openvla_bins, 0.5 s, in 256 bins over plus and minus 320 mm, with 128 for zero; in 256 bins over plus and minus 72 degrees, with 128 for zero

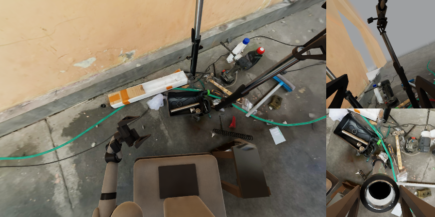R 437 -180 401, -27 2 96, 72 -66 22, 50. L -85 78 541, 86 -40 -33, 48 86 20, 89. Camera 946, 4 -29 -96

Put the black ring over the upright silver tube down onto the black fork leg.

128 128 129 128 128 127 203 128 128 128 128 128 128 254
